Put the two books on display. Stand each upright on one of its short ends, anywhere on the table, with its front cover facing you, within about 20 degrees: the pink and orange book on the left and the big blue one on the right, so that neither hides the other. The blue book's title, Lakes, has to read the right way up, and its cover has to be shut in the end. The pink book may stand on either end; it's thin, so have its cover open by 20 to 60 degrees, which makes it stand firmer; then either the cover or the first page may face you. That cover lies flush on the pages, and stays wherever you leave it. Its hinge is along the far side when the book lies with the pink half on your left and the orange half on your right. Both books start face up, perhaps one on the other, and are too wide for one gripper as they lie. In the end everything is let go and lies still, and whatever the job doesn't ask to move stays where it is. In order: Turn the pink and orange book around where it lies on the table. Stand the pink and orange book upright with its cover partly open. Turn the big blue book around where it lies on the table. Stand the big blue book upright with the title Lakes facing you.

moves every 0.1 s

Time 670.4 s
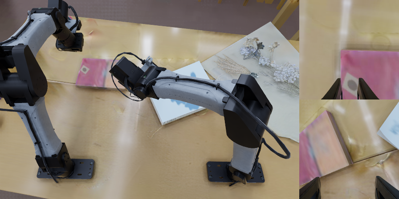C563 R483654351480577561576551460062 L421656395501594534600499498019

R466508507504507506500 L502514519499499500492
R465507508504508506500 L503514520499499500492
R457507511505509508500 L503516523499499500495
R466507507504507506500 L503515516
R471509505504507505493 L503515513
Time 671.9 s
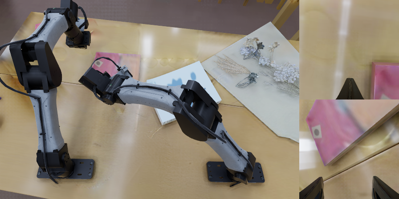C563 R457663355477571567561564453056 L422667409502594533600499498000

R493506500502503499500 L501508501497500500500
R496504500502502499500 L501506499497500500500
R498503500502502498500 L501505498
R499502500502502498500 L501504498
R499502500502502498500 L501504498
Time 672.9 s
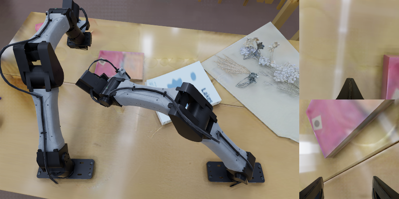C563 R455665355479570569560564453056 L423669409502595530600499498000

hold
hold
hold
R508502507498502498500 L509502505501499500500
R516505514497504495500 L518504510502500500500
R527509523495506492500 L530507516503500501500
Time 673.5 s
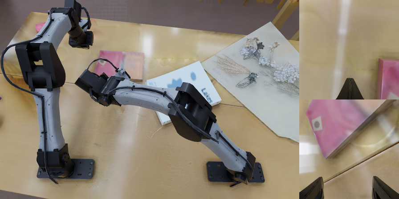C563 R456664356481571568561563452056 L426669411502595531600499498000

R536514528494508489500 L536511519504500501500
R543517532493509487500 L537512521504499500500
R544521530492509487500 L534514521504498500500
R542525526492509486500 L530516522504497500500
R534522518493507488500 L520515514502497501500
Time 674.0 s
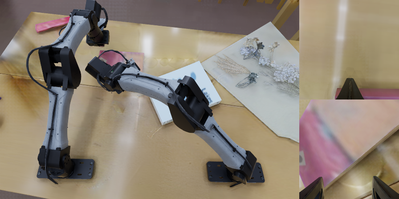C563 R468670368498576565562552441056 L442674420503593537600498496000

R524526514495504491500 L509521503499497501500
R518528511497502494500 L501526494496497501500
R513521514499501497500 L493524486494498502500
R510514518 L486519481493497503500
R511509517499496500500 L478510473490498502500
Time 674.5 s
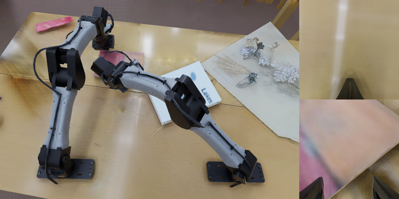C563 R473676372503578563562547438056 L445681420502593536600499497000

R510505515498493501500 L469508460484498502500
R508502512497488503500 L461508450479499502500
R505495509496485505500 L456509442476499502500
R505494512495484506500 L455511434477500503500
R504494515495484506500 L458512428478500503500
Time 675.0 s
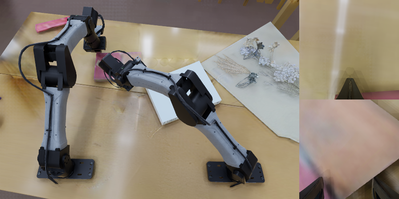C563 R474679374494581559569546444055 L435679412502595530600498500000

R502494518495484506500 L464513424480501502500
R500493520496483507500 L469517425482502502500
R497493520496483507500 L475520424483503501500
R494492521496482508500 L478522421483504501500
R493492518498486507500 L485525433482503500500
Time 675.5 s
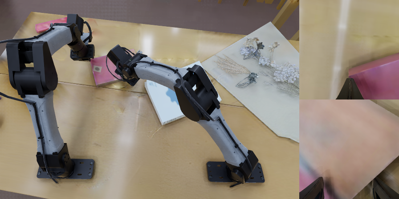C563 R475679378482585549577544453055 L425677396501596527600499501000

R500500500500500500500 L500500500500500500500
R500500500500500500500 L500500500500500500500
R502500501 L501495507
L501495502
L501495502
R502501501 L501495502
L505491507500501493500
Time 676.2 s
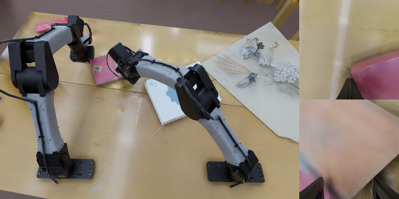C563 R475678379481585549577544453055 L425678396500597523600500502000

L508488512499502487500
L514490520498503480500
L516498519495504476500
L512506507493504480500
L512511500491504481500
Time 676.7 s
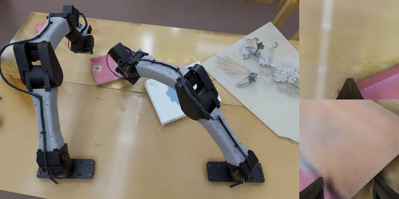C563 R475678379481585549577544453055 L428674407519595525598480500000

L513510497491505482500
L513506503493505483500
L511506501494504485500
L507508493494503487500
L506510488494503489500
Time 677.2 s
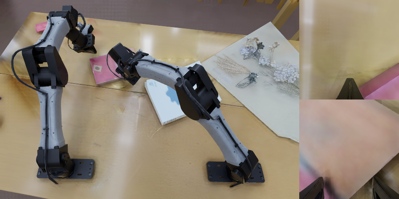C563 R475679378481585548577544453055 L432676410535592520594465499000

L504510488495503490500
L503513490496503490500
L503516490496503491500
L502516490496502493500
L501514492497502494500
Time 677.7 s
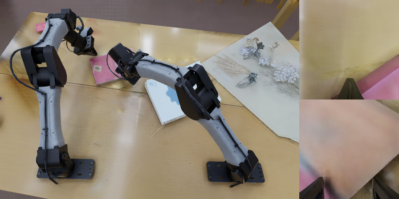C563 R475679378481585548577544454055 L433678407542590516591458500000

L501510495498502496500
L500507497499502496500
L500507498499502497500
L499506498500501497500
L499504498
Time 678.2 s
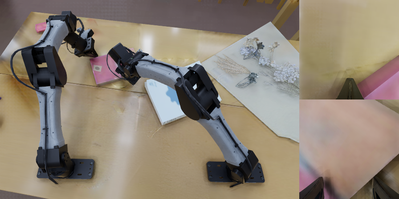C563 R475679378481585548577544454055 L433680407544589515590456499000

hold
L500497500
L502495500
L502496500
L501496500
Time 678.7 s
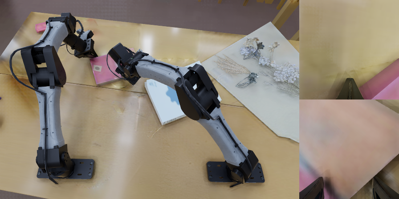C563 R475679378481585548577544454055 L432681407545588515589455499000

L501496499
L501496499
L501496499
L500496500
L500496500
R501498502502503500500 L501497496499500500500
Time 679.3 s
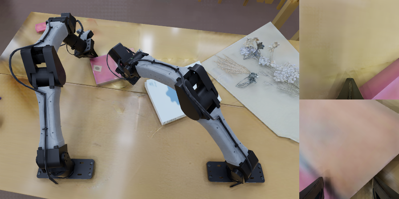C563 R475679378481585549577544454055 L433681407545588515589454499000

R502496505504506501500 L502499492497500500500
R502495508506509501500 L502500485494501500500
R503493510507511502500 L502502478492501500500
R502493510506507502500 L498502472489502500500
R500493511504502502500 L494502466487504500500
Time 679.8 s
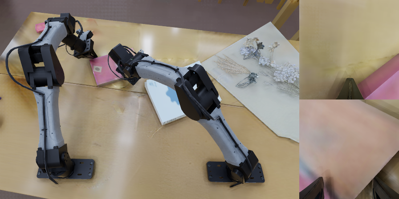C563 R476679379483584551574545451055 L432680405545588515589455498000

R498493512503498503500 L491504462484505500500
R497493514502495504500 L491504455481506500500
R495493515501493505500 L489505450479505500500
R493493516500491505500 L489505446478506500500
R490493517500490506500 L490505443479506500500
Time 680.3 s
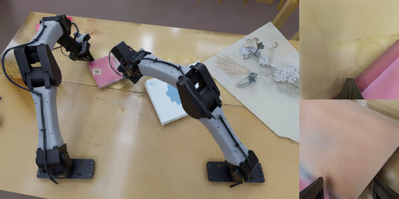C563 R476679380479585547577545454055 L429679398546588506589454497000

R487492519500489506500 L491506440480505500500
R483494518501487509500 L493506440482504500500
R478496516502486511500 L494504445486504500500
R475496512502485514500 L496502451490503500500
R471496512503484516500 L497500456494503500500
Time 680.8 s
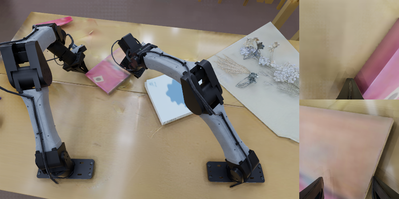C563 R477677385468585541579548461055 L425681380547588493588453501000

R469496511504483518500 L498499460496502500500
R467497510504483519500 L499499463497502500500
R466499508503482518500 L500499467
R466499507503482517500 L502499470
R468500504503485513500 L502500478
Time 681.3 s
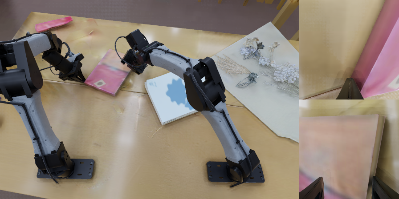C563 R474676389451580535576559472055 L424680368546588493589454500000

R470499503503488511500 L503501485
R472498501504491509500 L503502489497501498500
R478498500503493508500 L499499493498500499500
R483499500503494507500 L496496496
R486499500503495507500 L495494498
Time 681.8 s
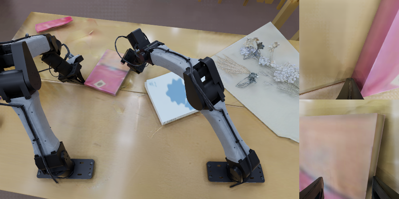C563 R473677389447578533575561476055 L424680366546589493589454499000

R488500500503496506500 L494493500499500499500
R491498500502497505500 L492492502
R494495501502498503500 L491492503500500500500
R497496501502498503500 L491493504
R499496501502499502500 L491494503500500500500
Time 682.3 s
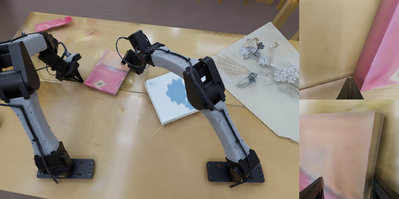C563 R473678389445577533575562477055 L421678367546589494589454498000

R498496500502498502500 L493495502
R497496499 L495498500
R497496499 L496498500
R497496499 L497499500
R497496499 L497499500
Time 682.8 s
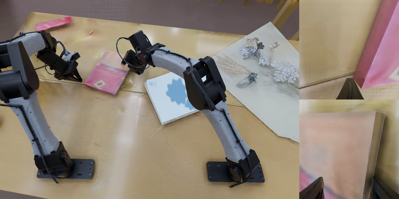C563 R473678389445577533574563478055 L421677367546589495589454498000

R497496499 L497499499
R497496499 L497500499
R497496500 L498502498
R497496500 L499504498
R497497500 L500505498
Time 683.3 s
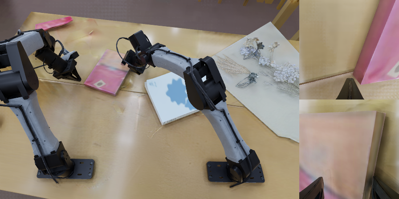C563 R473678389445577533574563478055 L420676368546589495589454498000

R497497500 L500505499
R497497500 L500505499
R498497500 L500504500
R498497501
R499497501
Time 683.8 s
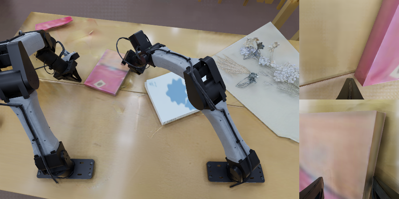C563 R473678389444576532574563478055 L420677367546589493589454499000

R499497501
R499497501
R499497501
R499497501
R499497501
R499497501
R499497501
R500497494501502501500 L499494498501500501500
R501496487501503501500 L498488496503499502500
R501497479500505500500 L496474491505498503500
R497498475500507500500 L494460486508497504500
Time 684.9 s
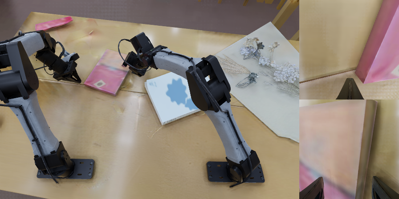C563 R474677385444576533573564477055 L420676366545589493589455499000

R494500479501507500500 L493457488510497504500
R494503482501507500500 L491453488511496504500
R497505488501507499500 L492455485509496504500
R500506490501508499500 L493459482508496503500
R498505495501507499500 L493456480508496503500
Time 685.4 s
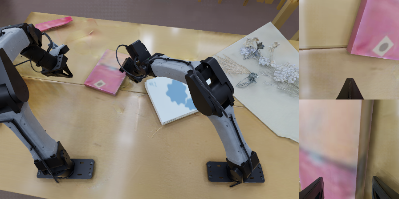C563 R471677378444575535572565475055 L416660362540591507592460497000

R496505499500505499500 L493454478509496503500
R494504503501504499500 L494455479508496504500
R493504504500504498500 L494455478508496504500
R491505505500504498500 L495456478508496504500
R490510504499503497500 L494458478508496503500
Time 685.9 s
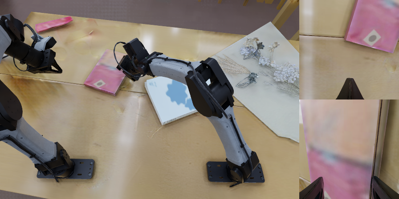C563 R468673379444573538570567474055 L413643356535592519594465497000

R492518501498503496500 L493456478509496504500
R491519501498502497500 L493453479509497504500
R490517501499502497500 L494453481510497504500
R488513502 L494451482511498505500
R486510502 L495452480511498505500
